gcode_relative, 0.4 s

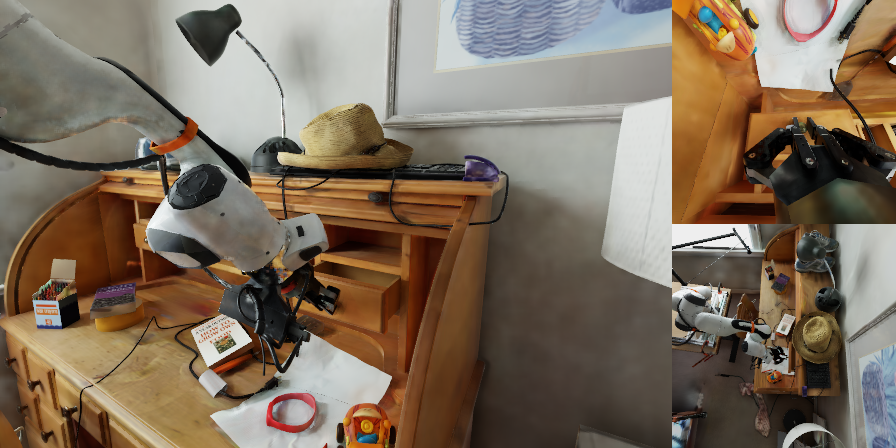R 678 -292 192, 71 4 -70, -3 100 2, 21. Camera 238 -663 464, 77 61 -20, 62 -79 0

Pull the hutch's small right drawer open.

G91 G1 X-8.0 Y-0.8 Z0.0 A0.1 B0.1 C0.0 S0.0
